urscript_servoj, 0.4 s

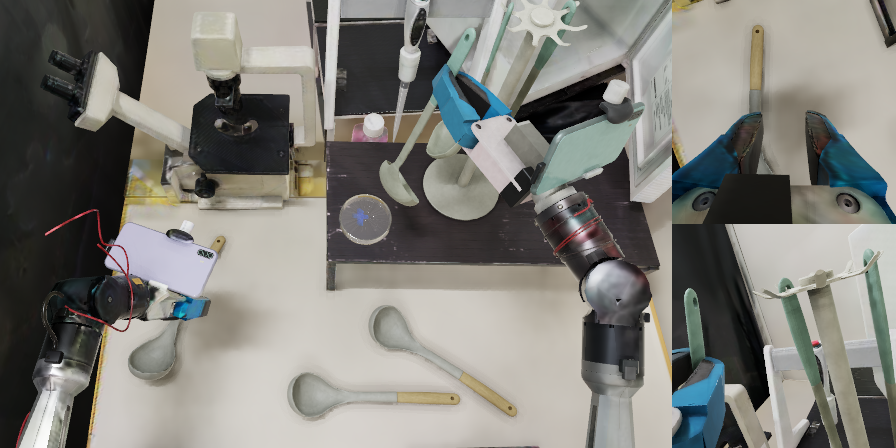R joints -6 69 -82 69 32 90, 440 -168 526, 92 40 5, 39 -87 -28, 7. L joints -2 73 -61 -15 61 161, 293 217 127, 35 -20 -92, -38 -92 5, 39. Camera -2 3 1046, 43 -5 -90, -4 -100 3
servoj([-0.1103, 1.2083, -1.4371, 1.2128, 0.5667, 1.5771]) # right
rq_move(242) # right
servoj([-0.0338, 1.2724, -1.0602, -0.2649, 1.0666, 2.8093]) # left
rq_move(185) # left

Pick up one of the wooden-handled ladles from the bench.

servoj([-0.2033, 1.2518, -1.4676, 1.3241, 0.6158, 1.4680]) # right
rq_move(255) # right
servoj([0.0177, 1.3600, -1.0161, -0.2197, 1.0313, 2.8699]) # left
rq_move(184) # left
